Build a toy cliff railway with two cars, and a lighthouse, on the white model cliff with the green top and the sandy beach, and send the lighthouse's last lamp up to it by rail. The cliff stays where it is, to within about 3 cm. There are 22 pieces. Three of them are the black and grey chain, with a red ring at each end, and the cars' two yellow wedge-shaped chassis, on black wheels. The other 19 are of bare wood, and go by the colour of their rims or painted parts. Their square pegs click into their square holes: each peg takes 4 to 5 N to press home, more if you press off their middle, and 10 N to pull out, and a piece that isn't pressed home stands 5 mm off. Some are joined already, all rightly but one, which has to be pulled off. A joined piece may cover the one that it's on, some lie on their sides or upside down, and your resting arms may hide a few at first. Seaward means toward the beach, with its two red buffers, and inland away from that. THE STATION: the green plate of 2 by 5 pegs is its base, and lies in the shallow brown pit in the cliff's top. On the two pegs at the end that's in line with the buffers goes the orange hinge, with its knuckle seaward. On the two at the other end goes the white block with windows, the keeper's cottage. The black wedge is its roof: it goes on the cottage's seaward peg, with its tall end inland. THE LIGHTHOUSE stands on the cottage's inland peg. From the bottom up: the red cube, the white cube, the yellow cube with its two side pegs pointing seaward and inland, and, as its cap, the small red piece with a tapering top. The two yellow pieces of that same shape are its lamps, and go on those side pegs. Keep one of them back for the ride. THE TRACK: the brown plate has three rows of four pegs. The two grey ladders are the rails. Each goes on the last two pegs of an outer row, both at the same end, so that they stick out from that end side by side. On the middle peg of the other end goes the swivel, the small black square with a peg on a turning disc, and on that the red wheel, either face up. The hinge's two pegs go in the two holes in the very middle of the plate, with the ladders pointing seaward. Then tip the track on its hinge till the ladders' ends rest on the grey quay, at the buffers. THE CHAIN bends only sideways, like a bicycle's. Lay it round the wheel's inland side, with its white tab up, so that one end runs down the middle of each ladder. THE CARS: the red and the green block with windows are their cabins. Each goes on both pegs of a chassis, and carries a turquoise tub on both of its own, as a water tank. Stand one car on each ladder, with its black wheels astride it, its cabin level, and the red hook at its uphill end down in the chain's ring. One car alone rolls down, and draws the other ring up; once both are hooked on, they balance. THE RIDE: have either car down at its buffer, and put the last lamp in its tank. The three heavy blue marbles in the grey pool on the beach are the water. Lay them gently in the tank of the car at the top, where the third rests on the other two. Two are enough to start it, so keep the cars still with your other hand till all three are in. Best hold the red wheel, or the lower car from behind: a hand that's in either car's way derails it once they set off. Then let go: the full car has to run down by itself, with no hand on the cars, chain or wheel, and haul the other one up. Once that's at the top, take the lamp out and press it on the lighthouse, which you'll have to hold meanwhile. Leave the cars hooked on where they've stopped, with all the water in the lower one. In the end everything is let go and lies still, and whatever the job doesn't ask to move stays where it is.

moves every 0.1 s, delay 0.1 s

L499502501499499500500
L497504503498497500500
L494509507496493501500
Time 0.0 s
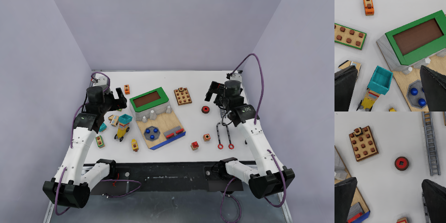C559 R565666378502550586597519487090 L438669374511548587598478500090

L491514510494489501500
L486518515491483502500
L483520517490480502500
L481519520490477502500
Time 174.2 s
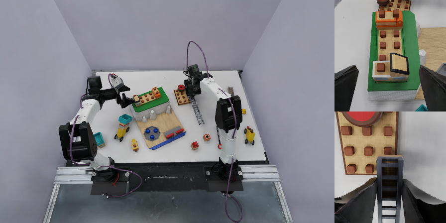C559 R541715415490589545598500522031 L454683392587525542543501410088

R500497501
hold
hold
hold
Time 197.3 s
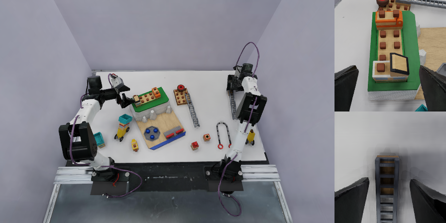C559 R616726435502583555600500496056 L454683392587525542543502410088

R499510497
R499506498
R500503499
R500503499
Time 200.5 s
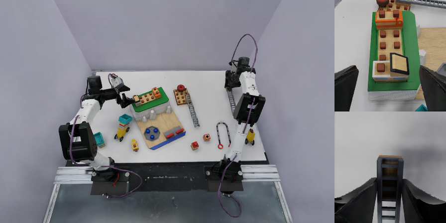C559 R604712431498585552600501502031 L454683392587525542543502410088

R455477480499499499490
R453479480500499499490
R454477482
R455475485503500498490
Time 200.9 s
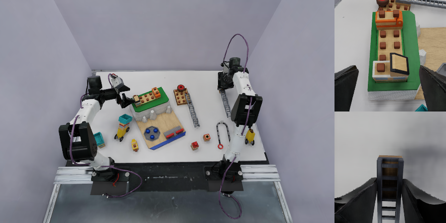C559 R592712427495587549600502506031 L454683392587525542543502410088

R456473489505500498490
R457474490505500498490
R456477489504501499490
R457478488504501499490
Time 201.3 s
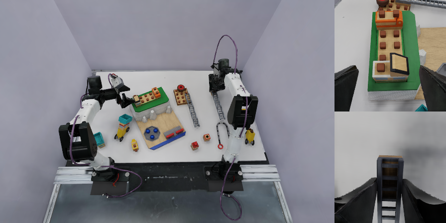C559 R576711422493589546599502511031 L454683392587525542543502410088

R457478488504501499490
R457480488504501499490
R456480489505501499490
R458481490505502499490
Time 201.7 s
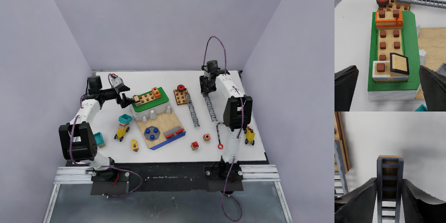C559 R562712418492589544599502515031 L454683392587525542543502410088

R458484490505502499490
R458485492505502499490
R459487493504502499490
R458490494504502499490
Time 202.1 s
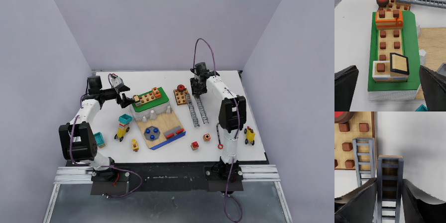C559 R549713415491589544598501518031 L454683392587525542543502410088

R459493495504502499490
R462495498503503499490
R471496501503503499490
R476496504503504499490
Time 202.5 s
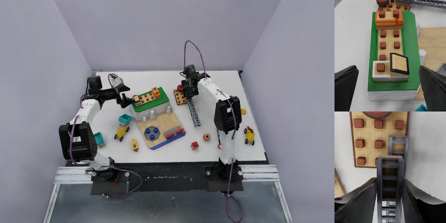C559 R534714411490589544598501521031 L454683392587525542543502410088

R481494504503504499490
R483491505504504499490
R483490504504503499490
R485491502503503499490
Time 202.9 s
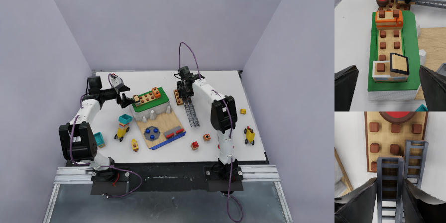C559 R529716411490589544598501520031 L454683392587525542543502410088

R487491503503503499490
R492490503503503499490
R493490503503503499490
R493490502503502499490
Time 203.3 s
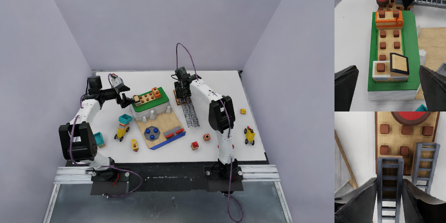C559 R525716411490589544598501521031 L454683392587525542543502410088

R490490502503502499490
R490490502503502499490
R492490503503502499490
R496489503503503498490
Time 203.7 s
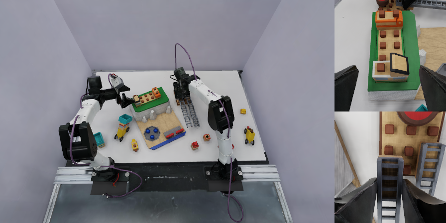C559 R523717411490589544598501521031 L454683392587525542543502410088

R498488504503503498490
R499488504503503498490
R499489503503503499490
R499490502502502499490
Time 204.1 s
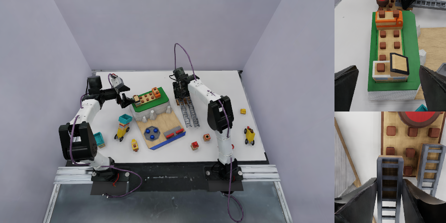C559 R523717411490589544598501521031 L454683392587525542543502410088

R499490501502502499490
R499490502502502499490
R499490502502502499490
R499490502502502499490
R499490502502502499490
R499490502502502499490
R499491501502502499490
R499493500
R499496499
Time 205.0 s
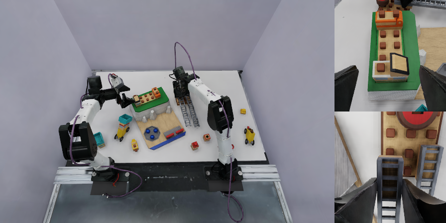C559 R523715412491588546598500520031 L454683392587525542543502410088

R500497499
R500497500
R500497500
R500497500
R500497500
R500497500
R500497500
R500497500
R500497500
R499497500
R499499501
R499500501
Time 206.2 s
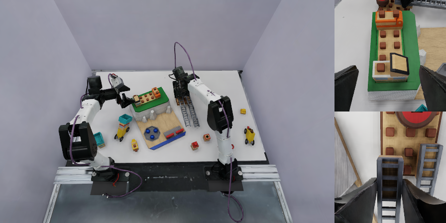C559 R523715412492589546598500519031 L454683392587525542543502410088

R499504503502500500490
R498508504
R498511505
R498514505
R499517504501500500490
R500519503
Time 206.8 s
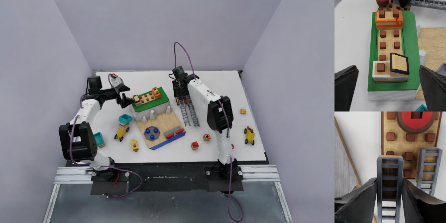C559 R522715413491587548598500519031 L454683392587525542543502410088

R500520502501499500490
R500519502
R501519501
R501516501
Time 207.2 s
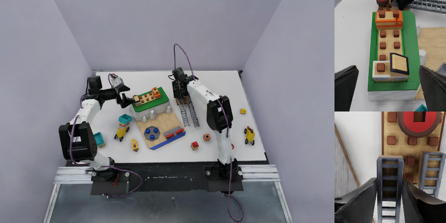C559 R522717414491587549598500519031 L454683392587525542543502410088

R501514500
R502514499
R502514498
R503514498
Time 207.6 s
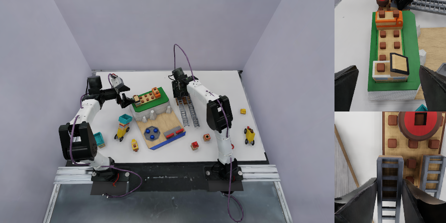C559 R521718415490586550598501519031 L454683392587525542543502410088

R503513498
R503513497
R503513497
R503513497
R503513497
R503513497
R503511498
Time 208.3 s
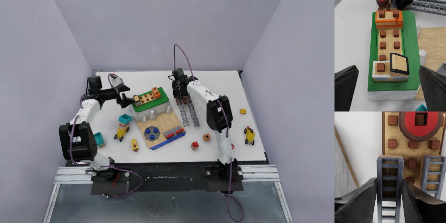C559 R521719415490586549598500519031 L454683392587525542543502410088

R502507499
R501502501
hold
hold
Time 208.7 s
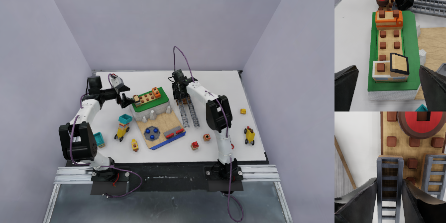C559 R522721414491587548598500519031 L454683392587525542543502410088

hold
hold
hold
hold
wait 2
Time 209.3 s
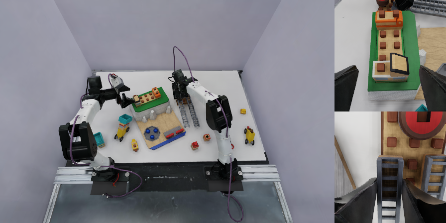C559 R522721414491587549598500519031 L454683392587525542543502410088

hold
R501501500
R500502500
R500504499
R499505499499500499490
R500507499
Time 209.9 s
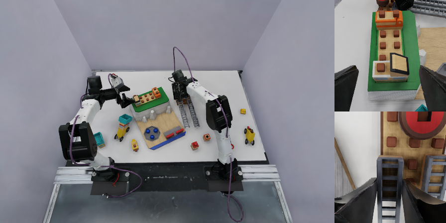C559 R522722414491587548598500519031 L454683392587525542543502410088

R500508500498500499490
R500508500
R500508500
R500508499
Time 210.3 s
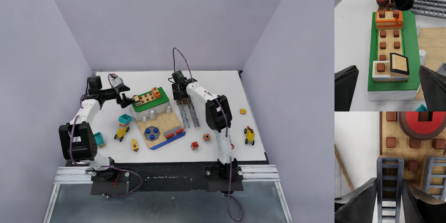C559 R522724414491587548598499519031 L454683392587525542543502410088

R500506499498500499490
R500506499
R500507499
R500507499
R500507498
R500507499
R500507499
R500507499
R500507498
R500507498
R500507499
R500507499
R500507499
R500507499
R500507499
R501509497497500499490
R501511496496500499490
R503518492494500498490
R505524489492500497490
R506530485491500496490
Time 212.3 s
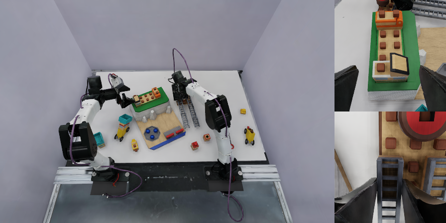C559 R522725414492588547598499519031 L454683392587525542543502410088

R507535482489500496490
R508537480488500496490
R509538479488500495490
R510541477487500495490
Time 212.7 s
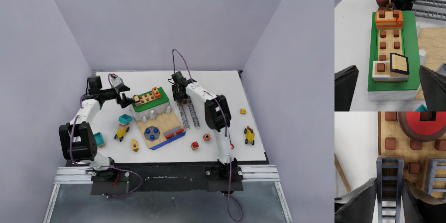C559 R522726414492588547598499519031 L454683392587525542543502410088

R510543476486500495490
R511545474486500495490
R511547473485500494490
R512549472484500494490
R512552471484500494490
R512552471484500494490
R512551471484500494490
R512551471484500494490
R512552471484500494490
R512552471484500494490
R512551471484500494490
R512552471483500494490
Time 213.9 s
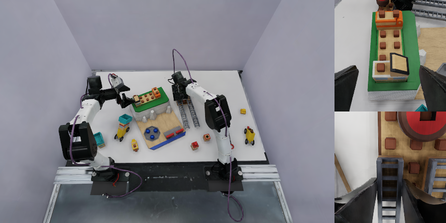C559 R522726414492588547598499519031 L454683392587525542543502410088

R512551471483500494490
R509536480488500495490
R505521488494500497490
R501506497498500499490
R498492505503500501490
R498492505503500501526
R498493505503500501526
R498493505503500501522
R499492504
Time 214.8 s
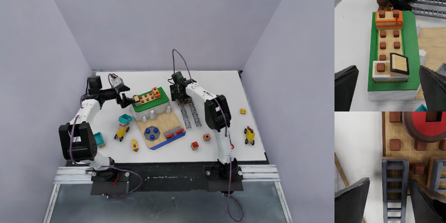C559 R522726414491588547598499520054 L454683392587525542543502410088

R500492503
R500492503
R500492503
R500492503
R500492503
R500492503
R500492503
R500492503
R500492503
R500492503
R500492503
R500492503
R500492503
R500492502
R499492502
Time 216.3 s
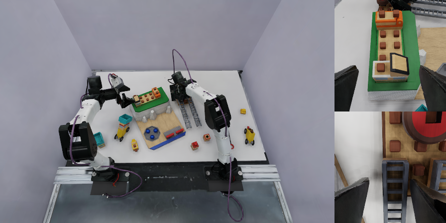C559 R522726415492587548598499519056 L454683392587525542543502410088

R499492502
R499492502
R499492502
R499492502
R499493502
R499493502
R499493502
R499493502
R499493502
R499493502
R499493502
R499493502
R499493502
R499490501
R499487501
R499479500
R500470498
R501459495
R502452492
R506453485498500500500
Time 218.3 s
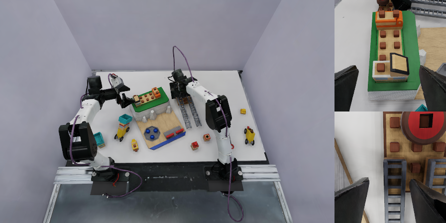C559 R521719416491586550598499519056 L454683392587525542543502410088

R510459478495500499500
R519473465491500497500
R525483457488499497500
R523493460488499497500
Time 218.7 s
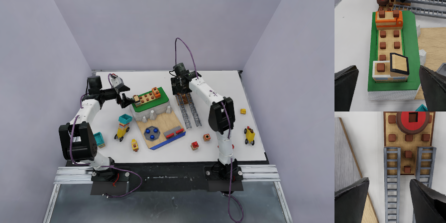C559 R523706412491586551598499519056 L454683392587525542543502410088

R526503455486499497500
R528511454485499497500
R531517448483499497500
R523514459486499498500
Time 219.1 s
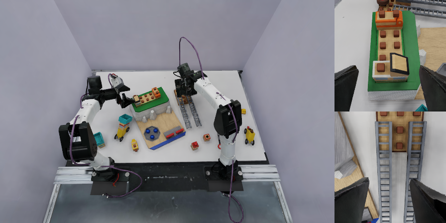C559 R530702403493589545598498520056 L454683392587525542543502410088

R521510459487498499500
R521510458487498499500
R526515449485498498500
R522513458487499499500
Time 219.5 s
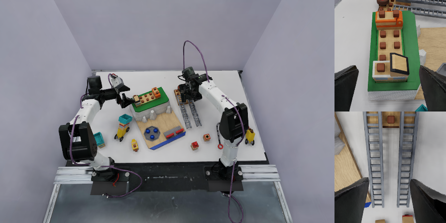C559 R536703393494592538598498520056 L454683392587525542543502410088

R521511457487499499500
R521512456486499499500
R525515447484498498500
R521514454485499498500
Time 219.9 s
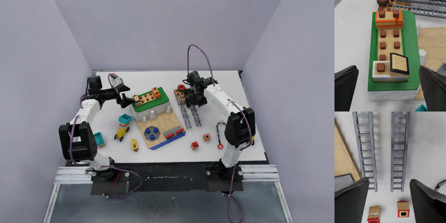C559 R542703384495594532598498521056 L454683392587525542543502410088

R522513454486499499500
R521514453485499499500
R525517445483499498500
R520514454485499498500
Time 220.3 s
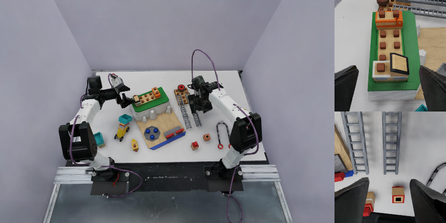C559 R549704374497597526598497521056 L454683392587525542543502410088

R518516453484498499500
R518519452484498499500
R519523447482499498500
R516519453484499498500
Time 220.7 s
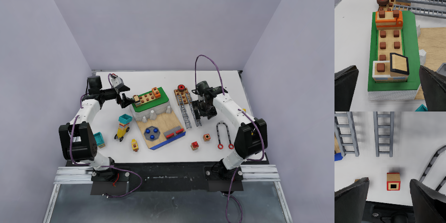C559 R554706364498598519597497522056 L454683392587525542543502410088

R512517459485499499500
R510517463486499499500
R509518464485500499500
R508517466486500499500
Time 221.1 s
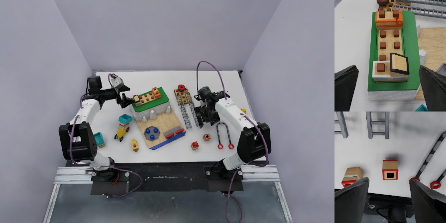C559 R557709356500599513597497523056 L454683392587525542543502410088

R507515469487500500500
R507514470488500500500
R505511474489500500500
R505511475489501500500
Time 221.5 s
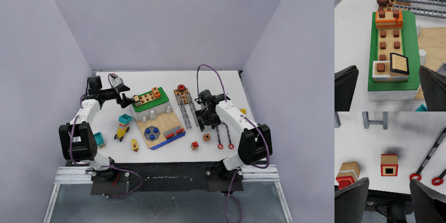C559 R559711352501600510597497524056 L454683392587525542543502410088

R504511475488501500500
R505513473488501500500
R505512473488501500500
R505511475489501500500
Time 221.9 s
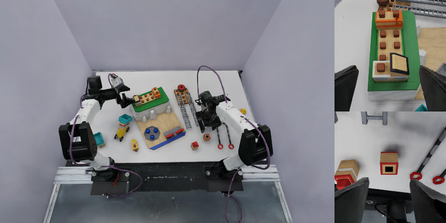C559 R559712350501600508597497524056 L454683392587525542543502410088

R503509478490500500500
R503508480490500500500
R503509480490500500500
R503509480490501500500
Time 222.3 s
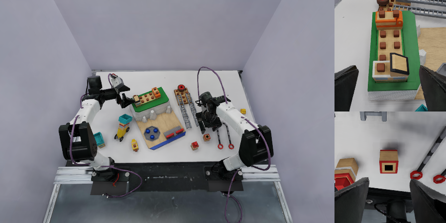C559 R560712350501600508597497524056 L454683392587525542543502410088

R503509480490501500500
R503509480490501500500
R503508480490501500500
R503508480490501500500
R502508480490501500500
R503508480490501500500
R503508480490501500500
R503508480490501500500
R502508480490501500500
R503509480490501500500
R502508482491501500500
R502506485492501500500
R502505486492501500500
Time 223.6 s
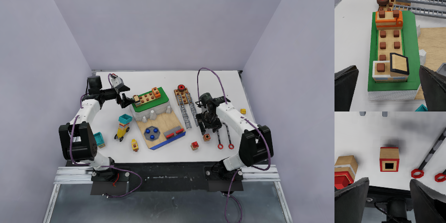C559 R560713348501600505597498524056 L454683392587525542543502410088

R502506487492501500500
R502505487493501500500
R502505488493501500500
R501505488493500500500
R501506488493500500500
R501506488493501500500
R501505488493501500500
R502505488493500500500
R502505488493500500500
R501505488493500500500
R501506487493501500500
R501506487493501500500
R501505488493501500500
R501506488493501500500
R502505488493501500500
R501506488493501500500
R501505488493501500500
R501506487493501500500
R501506488493501500500
R501505488493501500500
R501506488493501500500
R501505488493501500500
R501505488493501500500
R501506487493501500500
R501506487493501500500
R501506488493501500500
R501506488493501500500
R502506488493501500500
R501506487493501500500
R501506488493501500500
R501505488493501500500
R501505488493500500500
R501505488493501500500
R501506487493501500500
R501506488493501500500
R501505488493501500500
R501506488493501500500
R502506488493501500500
R502505488493501500500
R502505487493501500500
R501505487493500500500
R501505487493500500500
R501506487493500500500
R501506487493500500500
R501505488493500500500
R501505487493500500500
R501505488493500500500
R501506488493500500500
R501506487493500500500
R501505488493500500500
R501505488493500500500
R501505488493500500500
R501506487493500499500
R501505488493500499500
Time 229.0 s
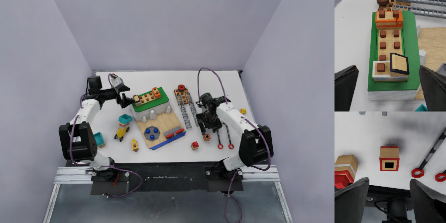C559 R560713348501600504597498524056 L454683392587525542543502410088

R501505488494500499500
R501506489494501500500
R501506490494501500500
R501506490494501500500
